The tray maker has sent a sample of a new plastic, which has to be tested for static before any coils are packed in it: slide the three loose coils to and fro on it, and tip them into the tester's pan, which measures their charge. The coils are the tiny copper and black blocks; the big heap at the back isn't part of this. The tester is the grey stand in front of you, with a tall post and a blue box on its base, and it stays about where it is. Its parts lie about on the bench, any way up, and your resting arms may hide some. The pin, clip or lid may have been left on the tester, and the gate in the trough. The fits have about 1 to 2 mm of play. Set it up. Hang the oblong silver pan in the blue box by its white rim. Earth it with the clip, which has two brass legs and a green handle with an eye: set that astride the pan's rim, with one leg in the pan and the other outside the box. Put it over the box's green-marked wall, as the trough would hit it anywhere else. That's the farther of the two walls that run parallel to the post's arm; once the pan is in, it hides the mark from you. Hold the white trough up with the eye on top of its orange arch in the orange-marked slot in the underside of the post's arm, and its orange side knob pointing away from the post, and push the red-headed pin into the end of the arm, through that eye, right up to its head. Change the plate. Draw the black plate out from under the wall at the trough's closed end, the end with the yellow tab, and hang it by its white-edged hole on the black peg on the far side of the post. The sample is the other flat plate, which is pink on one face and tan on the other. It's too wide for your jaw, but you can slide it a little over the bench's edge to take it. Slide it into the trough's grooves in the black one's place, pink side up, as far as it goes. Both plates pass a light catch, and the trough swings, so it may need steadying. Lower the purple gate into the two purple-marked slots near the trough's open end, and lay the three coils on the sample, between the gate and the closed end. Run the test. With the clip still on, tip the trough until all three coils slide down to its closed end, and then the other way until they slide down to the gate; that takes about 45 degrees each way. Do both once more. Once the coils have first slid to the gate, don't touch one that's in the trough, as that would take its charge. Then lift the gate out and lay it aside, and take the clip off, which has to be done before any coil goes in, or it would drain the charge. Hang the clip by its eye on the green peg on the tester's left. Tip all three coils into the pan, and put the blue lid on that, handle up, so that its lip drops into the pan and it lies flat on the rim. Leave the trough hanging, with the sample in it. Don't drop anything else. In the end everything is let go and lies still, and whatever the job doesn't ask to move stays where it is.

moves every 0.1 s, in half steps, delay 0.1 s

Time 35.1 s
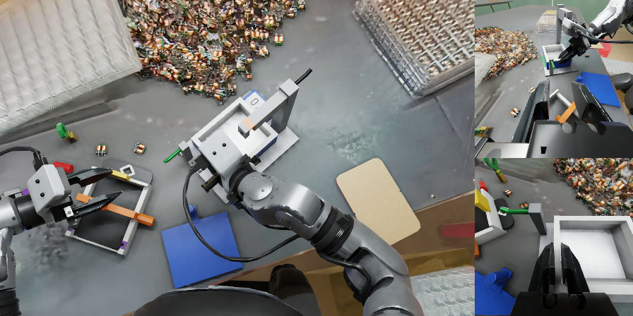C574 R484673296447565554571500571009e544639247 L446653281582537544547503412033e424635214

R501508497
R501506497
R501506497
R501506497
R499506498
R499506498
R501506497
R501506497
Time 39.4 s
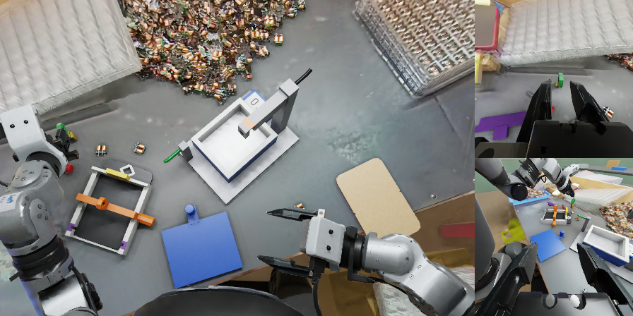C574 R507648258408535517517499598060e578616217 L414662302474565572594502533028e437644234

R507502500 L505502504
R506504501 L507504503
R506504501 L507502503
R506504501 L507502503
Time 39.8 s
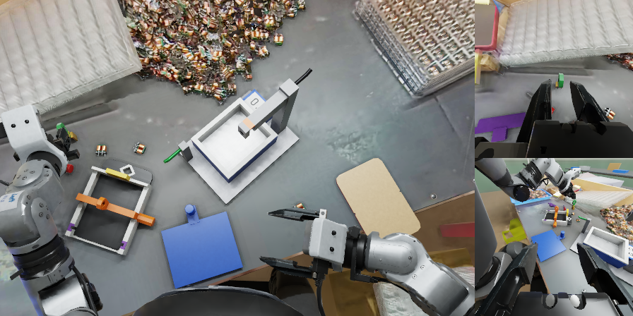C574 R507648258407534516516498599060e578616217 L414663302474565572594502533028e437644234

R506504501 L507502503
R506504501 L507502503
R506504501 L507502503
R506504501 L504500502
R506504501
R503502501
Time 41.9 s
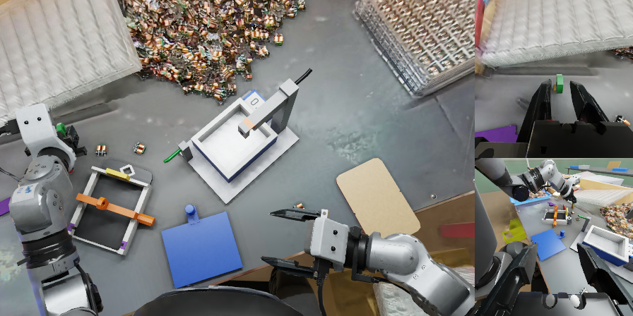C574 R508648258408535516517499599060e578616216 L414670307475565572595503530028e438644235

L495508503
L497506502
L496502500
hold
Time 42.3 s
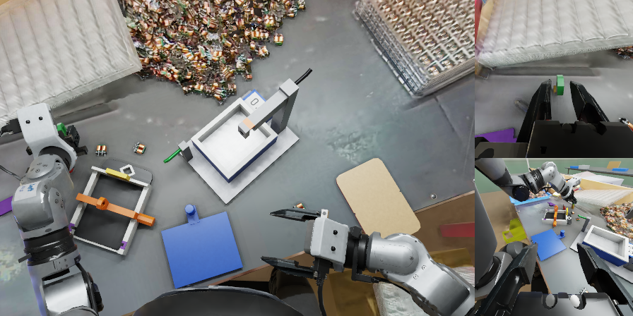C574 R508648258408535516517499599060e578616216 L414672307475565572595503530028e438644235

hold
hold
L497500499500500500472
L497500499500500500472
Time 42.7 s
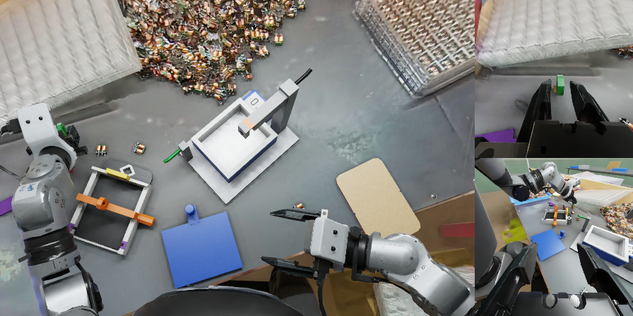C574 R508648258408535516517499599060e578616216 L414672307475565572595503530022e438644235

L497498499500500500485
L497500499500500500493
L497500499500500500493
L497500499500500500493
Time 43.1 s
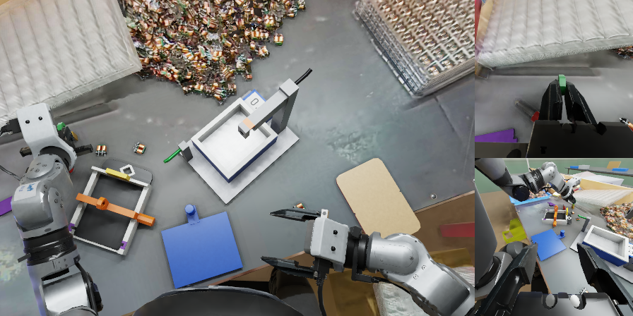C574 R508648258408535516517499599060e578616216 L414672307476565572595503530008e438644235

hold
hold
L499484498
L499470498
L500458500
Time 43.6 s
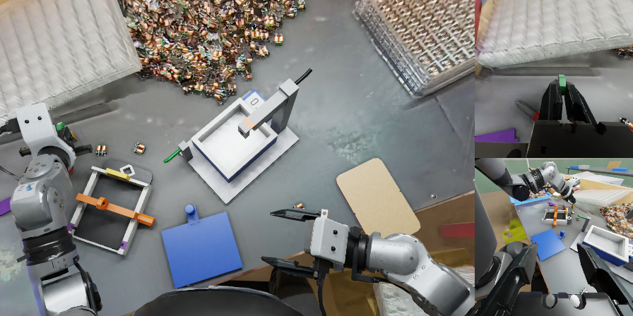C574 R508648258408535516517499599060e578616216 L413671307476565572595503530008e437644235

L500454500
L531462499516516499493
L562470501533532500493
L586470504547542503493
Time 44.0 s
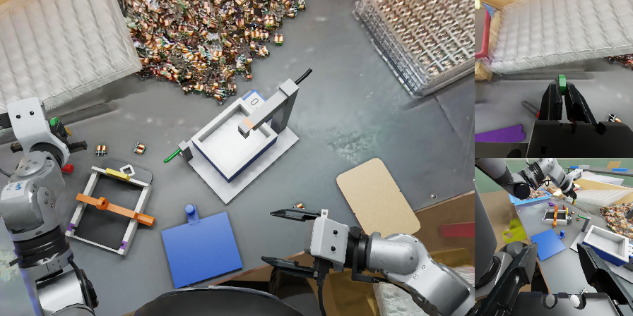C574 R508648258408535516517499599060e578616216 L415665307478562575597503526008e437643234

L599464513553546501493
L601458513552550503493
L601458509547552503493
L615462505535556503493
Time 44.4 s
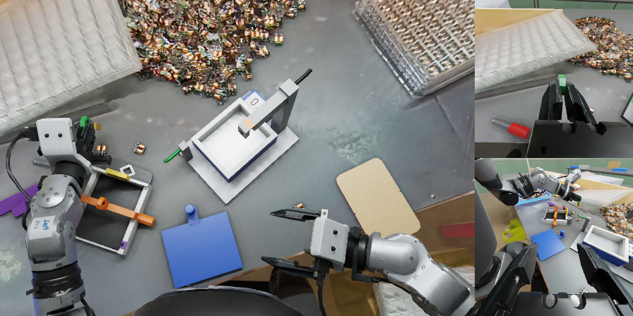C574 R508648258408535516517499599060e578616216 L430662308501539592600500499008e438647223

L625466503524560501493
L631472501508562505493
L633472500495562508493
L627478497479556516493
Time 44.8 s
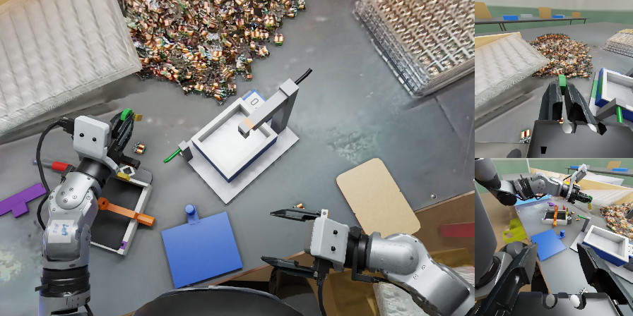C574 R508648258408535516517499599060e578616216 L450655310534527590593504464008e437646224

L617488494465548520493
L608496490454542525493
L600502486449540528493
L577510484454532525493
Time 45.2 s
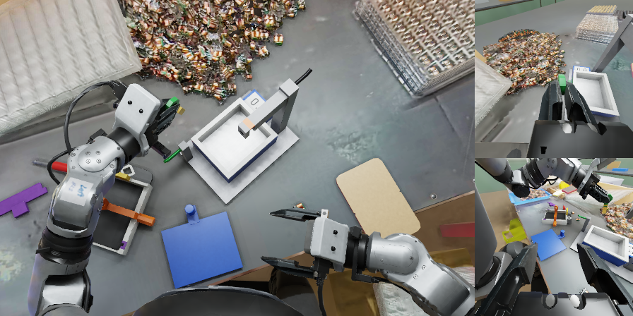C574 R508648258408535516517499599060e578616216 L471649313553546571577509437008e435640239

L559518484459524521493
L530534488472512511493
L513542491483504504493
L504540495494500499493
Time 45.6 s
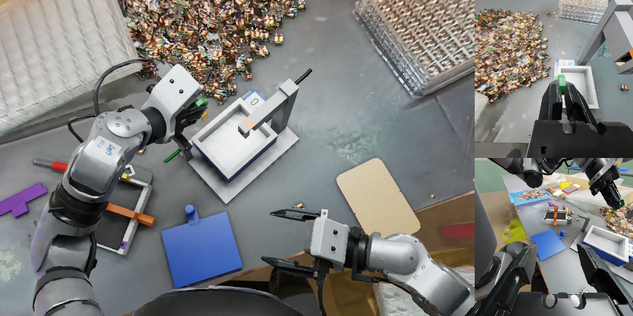C574 R508648258408535516517499599060e578616216 L480651311555565553567504426008e438633252

L503526501
L502510506
L502502506
L502496506
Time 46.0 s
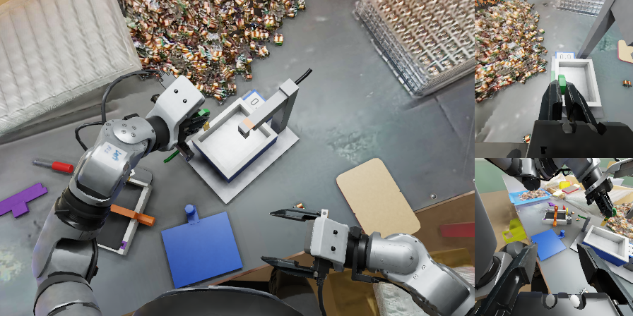C574 R508648258408535516517499599060e578616216 L480656310555566551566503425008e438634250

L500496504
L500496504
L500496504
L500496504
L500496504
L500496504
L499496503
L499496503
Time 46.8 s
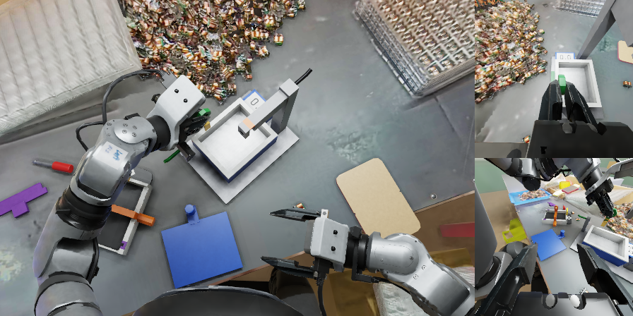C574 R508648258408535516517499599060e578616216 L480656310556565552566503425008e438635250

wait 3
L501502502
L500506500
L500510500
L500512500498498501493
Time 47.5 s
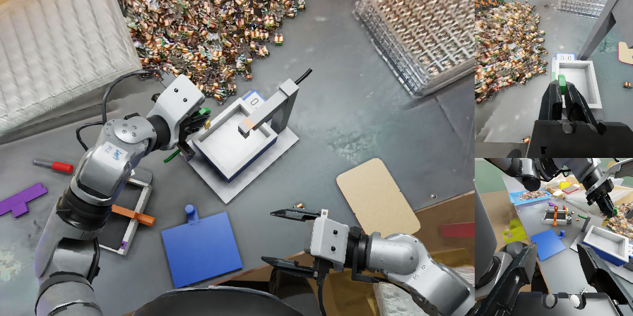C574 R508648258408535516517499599060e578616216 L480656311556565552567503426008e439635250

L501512502
L502512499
L500512500
L502514499
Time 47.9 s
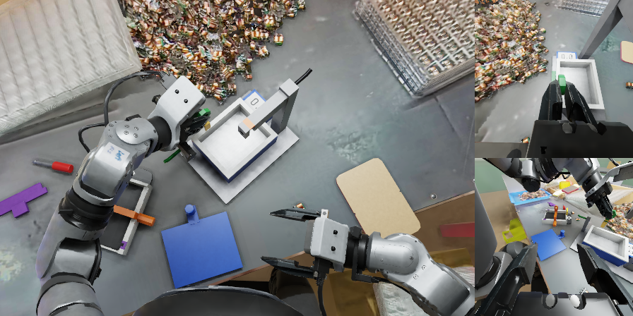C574 R508648258408535516517499599060e578616216 L480658311555565552568503426008e439635250

L500512500
L502512499
L503510501
L502512499
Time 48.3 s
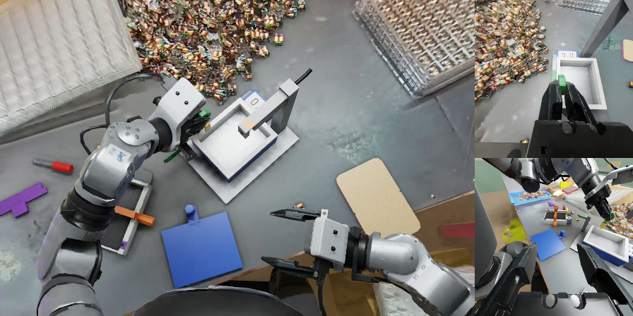C574 R508648258408535516517499599060e578616216 L480659311555565553568503426008e439636249

L502512499
L502510499
L502510499
L502512499
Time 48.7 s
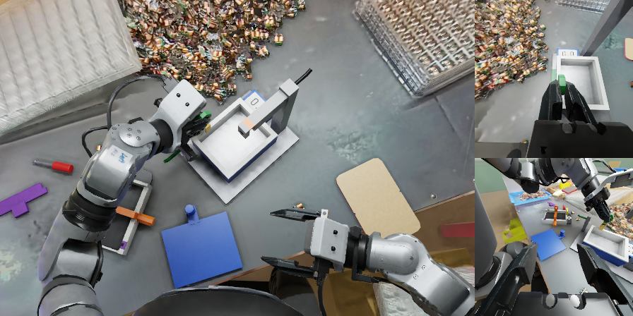C574 R508648258408535516517499599060e578616216 L480661311555565553568503426008e439637249

L502514499
L502514499
L502512499
L501512497
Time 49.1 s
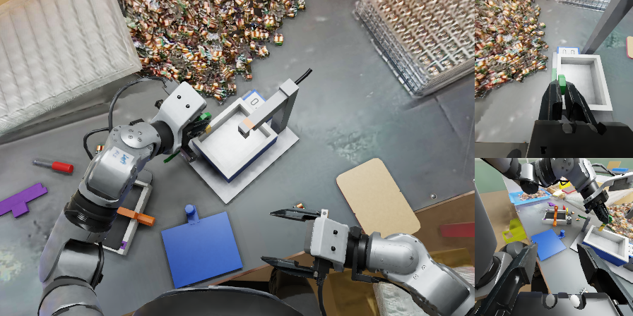C574 R508648258408535516517499599060e578616216 L480663311555565553568503426008e439637248

L502512499
L502514499
L502514499
L501510497
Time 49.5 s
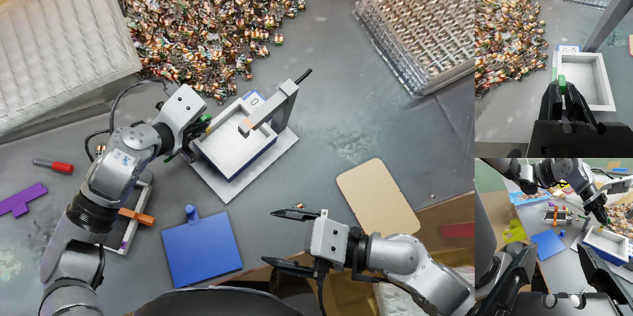C574 R508648258408535516517499599060e578616216 L480664311555565553568503426008e440638248

L503506498
L503502498
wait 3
L502502499498500501521
L502502499498500501521
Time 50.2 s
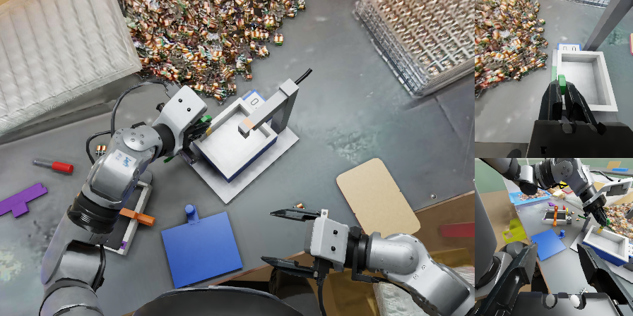C574 R508648258408535516517499599060e578616216 L480665311555565552568503426010e440638247

L495484492498500501516
L488466484
L483448480
L483446478
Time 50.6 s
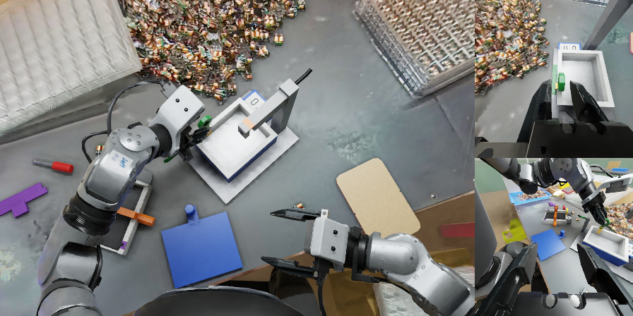C574 R508648258408535516517499599060e578616216 L479662310553566553568504427027e438638246

L469450463517496482500
L457452452537488465500
L444442446555482453500
L441422452567480452500
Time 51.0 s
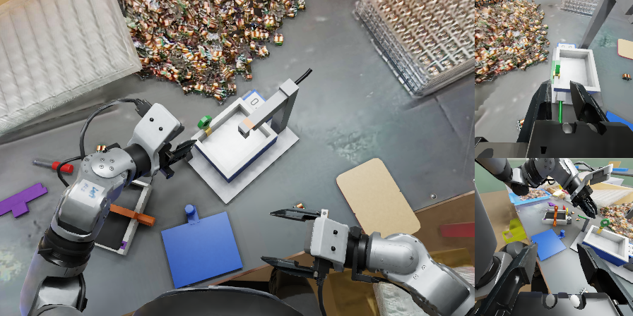C574 R508648258408535516517499599060e578616216 L472659301557556560572501431027e434640234

L425422439562474463500
L408434424551470472500
L396456412531468489500
L396472408513468499500
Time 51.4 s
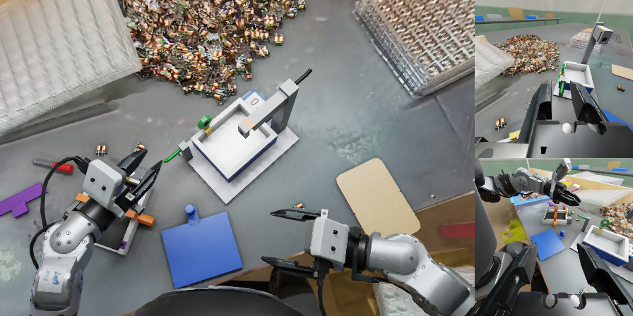C574 R508648258408535516517499599060e578616216 L457652288552524582584502446027e435643205

L401498405491470508500
L403516405474470512500
L419526421470476512500
L435528435469480508500e512462459
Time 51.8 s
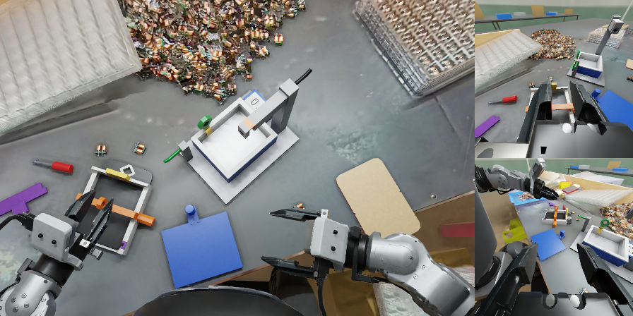C574 R508648258408535516517499599060e578616216 L439653272533532589593505463027e439635188

L467530471481488503500e507490486
L491532497488494500500
L505532508493500500500
L506534506492500498500
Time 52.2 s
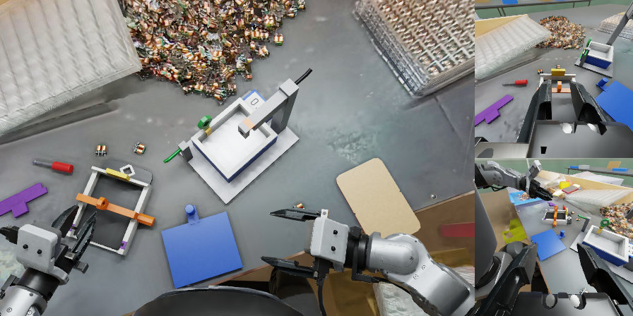C574 R508648258408535516517499599060e578616216 L434656268527539588595504469027e440633185

L503526498493500500500
L500518493493500500500
L501512490494500499500
L501508490
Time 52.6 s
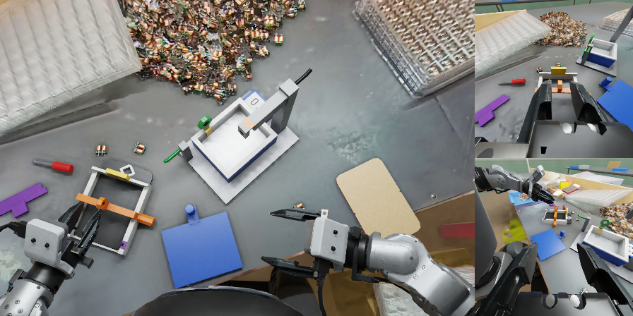C574 R508648258408535516517499599060e578616216 L435659270527540587595504469027e440634187

L501508490
L501508490
L501508490
L501508490
L501508490
L501508490
L502506492
L502504496
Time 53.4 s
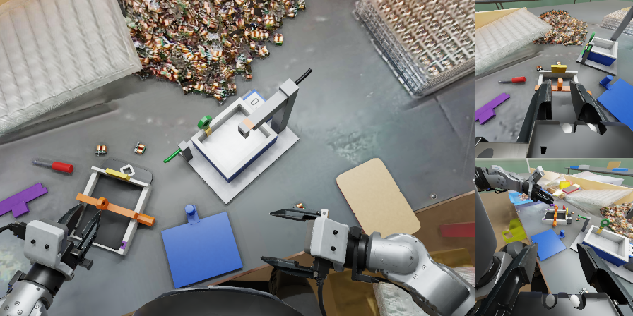C574 R508648258408535516517499599060e578616216 L434660269527541587595504469027e440634186

hold
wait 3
L504512509
L506522517
L506528520498498501500
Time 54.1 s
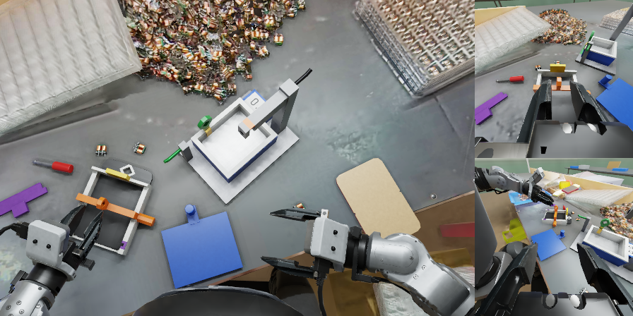C574 R508648258408535516517499599060e578616216 L435661270528541587595502469027e440634187

L504528517
L504524514
L503520512
L502514511
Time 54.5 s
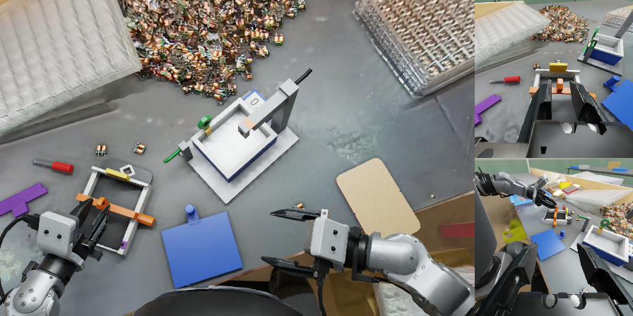C574 R508648258408535516517499599060e578616216 L436665273527542587595502469027e440637190

L501512509
L503510508
L503510508
L503510508
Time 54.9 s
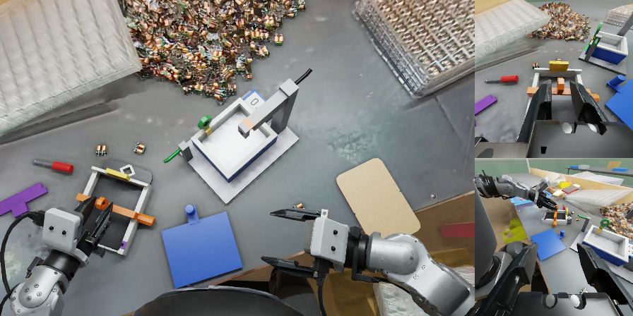C574 R508648258408535516517499599060e578616216 L437667274527543586595502470027e440638191

L500506507
L500504504
hold
hold
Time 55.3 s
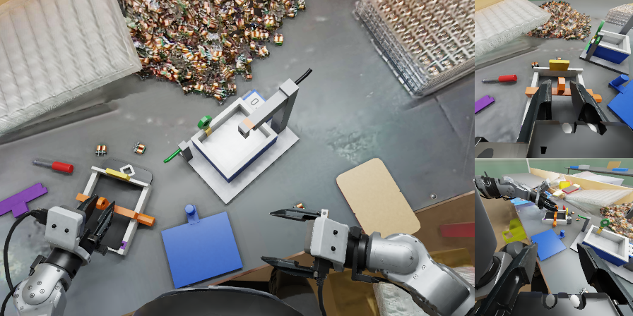C574 R508648258408535516517499599060e578616216 L437668275527543586595502470027e440639192

hold
L499500503501500502472
L501500502500500500472
L500500500500500500485
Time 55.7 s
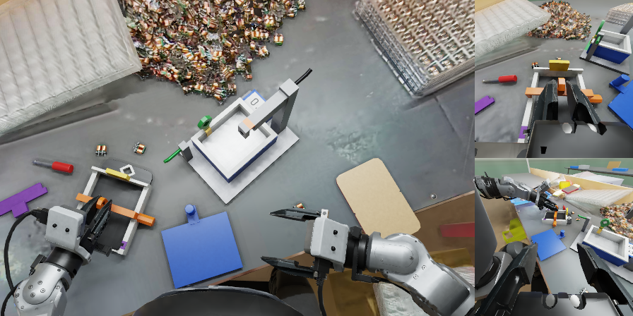C574 R508648258408535516517499599060e578616216 L437668275526543586595502470012e440639192

L500500500500500500493
L500500500500500500493
L500498500500500500493
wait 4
L500470500
L500438500
L502442503
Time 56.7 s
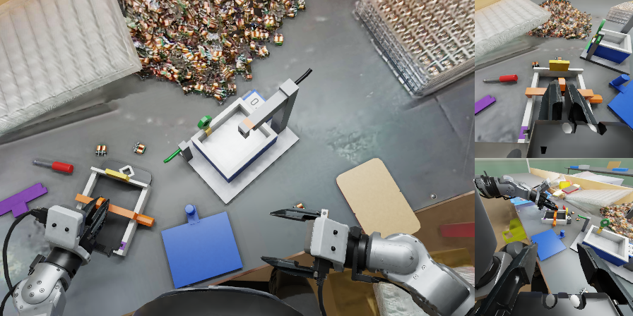C574 R508648258408535516517499599060e578616216 L437667274526545586595502470008e440639192

L504460507506502498493
L503486505
L500490504
L502490503
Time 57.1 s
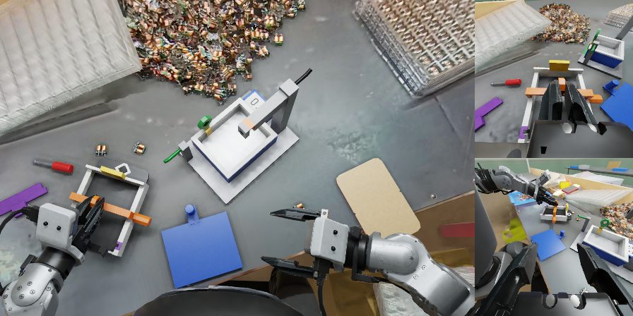C574 R508648258408535516517499599060e578616216 L437662274526545586595502470008e438637191

L502488503
L500490504
L502490503
L502490503
L500490504
L502490503
L502490503
L502490503
L502490503
L502490503
L502492503
L502492503
L502494503
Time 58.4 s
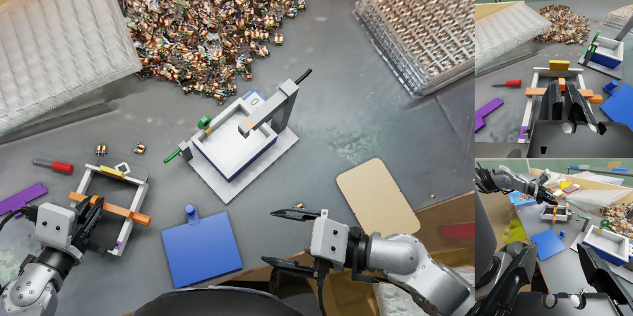C574 R508648258408535516517499599060e578616216 L437661274526544586595502470008e438637191

L501496502
L501496502
L501496502
L501496502
L501496502
L501496502
hold
R498502501 L511484488500526500493
R494502502 L520470475500550500493
R492504503 L525460465503566501493
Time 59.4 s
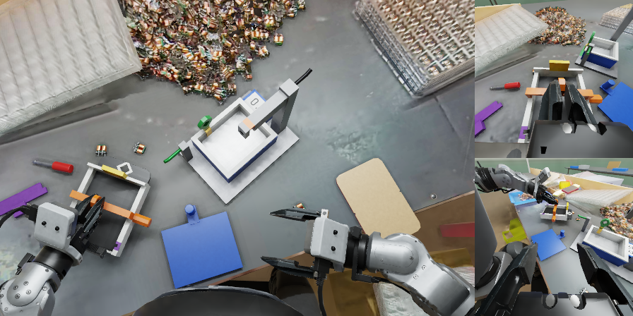C574 R508648258408535516517499599060e578616216 L438660274534544583592503462008e436636191

R491504501 L524458463502566499493
R489504502 L526460462502568499493
R488504500 L527462464501568497493
R488502500 L536466467501566497493
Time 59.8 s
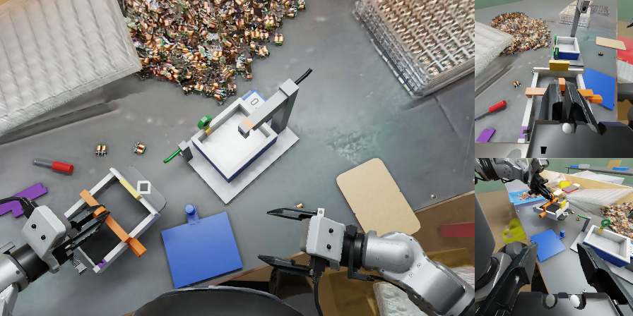C574 R506649259408535516517499599060e578617217 L443653268565544562568503427008e428630194

R490502499 L547470472501566497493
R488502500 L571484481501568497493
R488502500 L590496488498568497493
R488502500 L607508493495568496493
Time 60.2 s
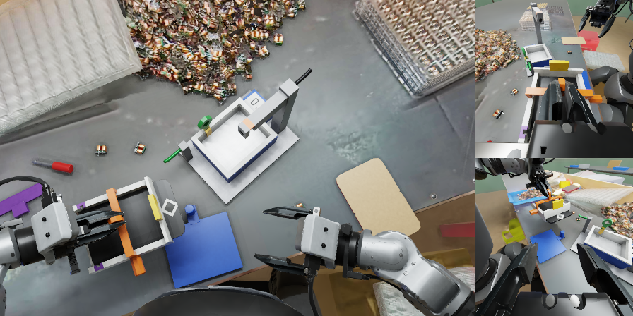C574 R505650259408535516517499599060e577619218 L454648266585542531532505405008e423628204

R490502499 L617516494494568499493
R487502499 L603522493493558500493
R487502499 L586526493489548502493
R487500499 L558524494491532504493e509506563
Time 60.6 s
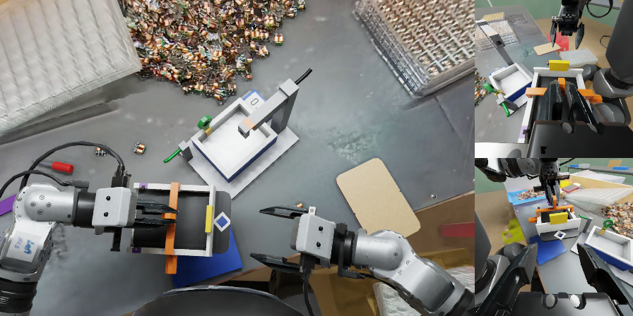C574 R504650259408535516517499599060e577620219 L474648267591540496492506400008e422631220

R490500499 L541518497492522503493e507498548
R492500498 L518514498495510503493
R494500499 L509502503
R494498499 L502498503
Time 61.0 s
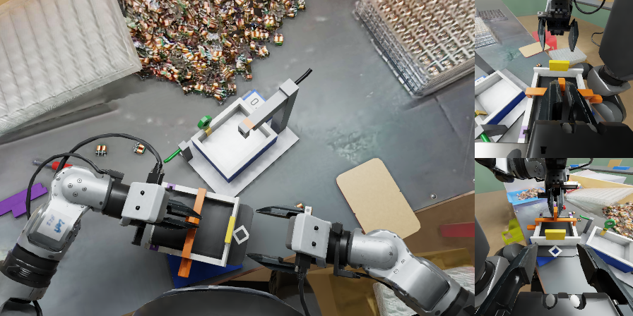C574 R503651259408535516517500599060e576621219 L481651266589542481478502402008e423632228

R496498500 L500496507
R497498499 L500494507
R497498499 L500494507
R497498499 L500496507
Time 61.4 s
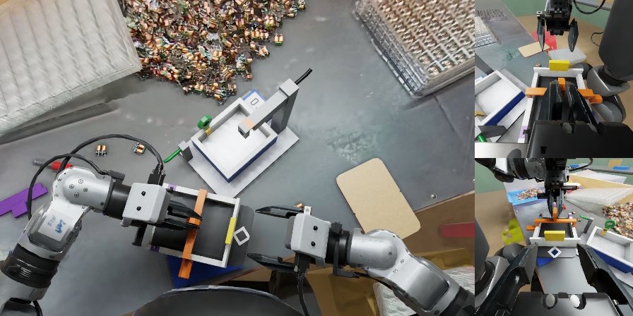C574 R502651259408535516517499599060e576621219 L481651265589542481478502402008e423632228

R497498499 L500496507
R497498499 L500496507
R497498499 L500496507
L500496507
L500496507
L500496504
L499498503
hold
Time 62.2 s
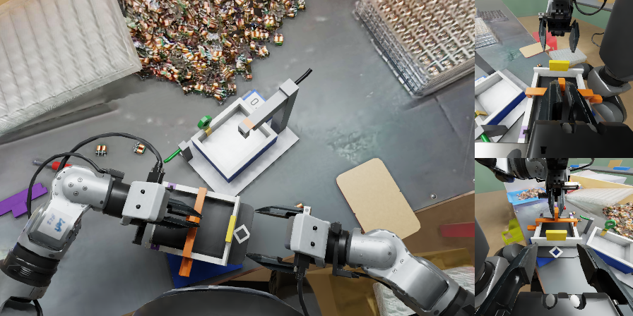C574 R502651259408535516517499599060e576622220 L481651266589542482479503402008e423632229

hold
R482506502
R469510503
R464516504499502498500
R479518501
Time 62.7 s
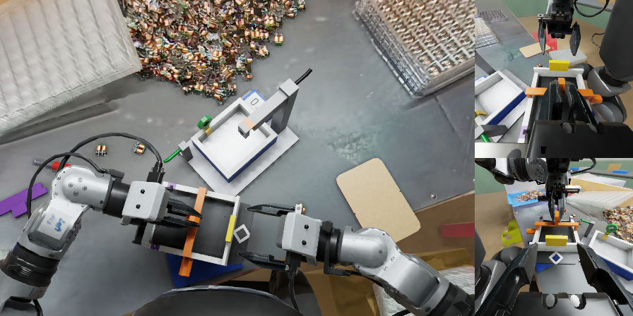C574 R498651260407533516516498599060e574625221 L481651266589542482479502402008e423632229

R484514501
R485512503
R483510504
R485512503
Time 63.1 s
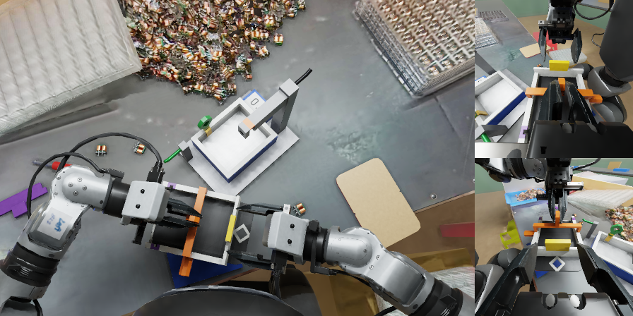C574 R495652260407534516517499599060e572628223 L481651266589541482479503402008e423632229

R488514503
R488514503
R489512505
R495508503
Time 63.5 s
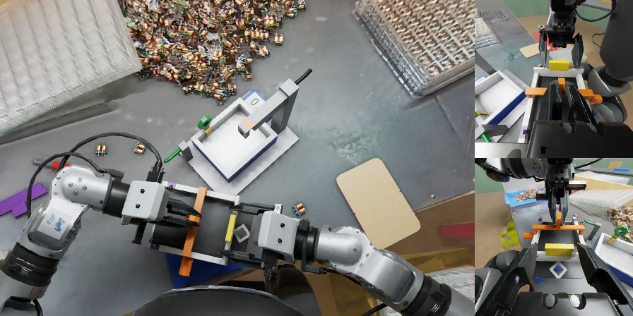C574 R492653261407534516517499599060e571630225 L481651266589542482479503402008e423632229

R499506503
R501506502
R501504502
R501504502
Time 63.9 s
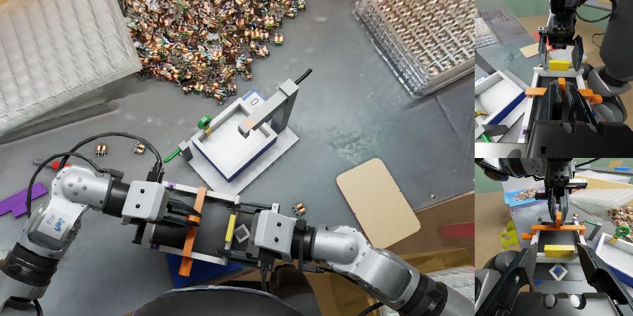C574 R491654261408535516517499599060e570631225 L481651266589542482479503402008e423632229

R501504502
R501504502
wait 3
R501502502500500500460
R500500500500500500460
R500500500500500500460
R501500497500500500461
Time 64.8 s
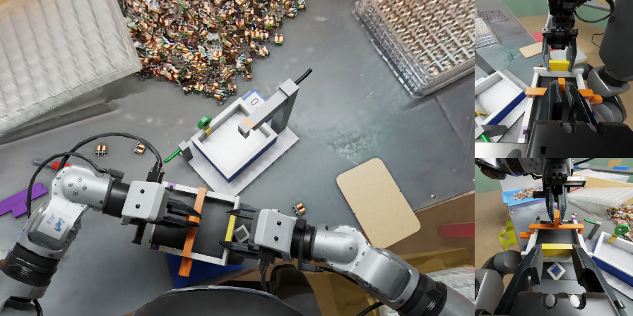C574 R491655262408535517518499598040e570631225 L481651266589542482479502402008e423632229

R501500497500500500461
R499498498500500500461
L501500502500500500525
L501500502500500500525
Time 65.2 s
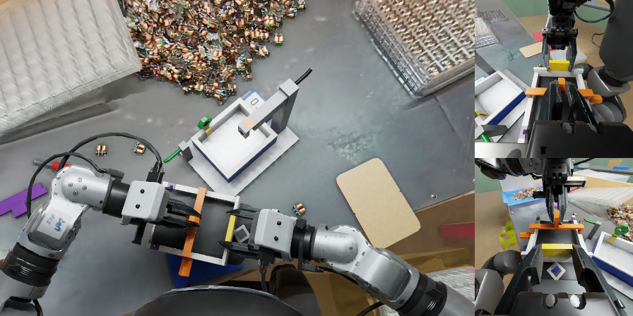C574 R492655262408536517518499598040e570631225 L481650266589541482479502402010e423632229

R498496497 L483484504498500501519
R497488499503498505490 L467468504
R497490499 L461462506
R497492499 L466466506e479458501
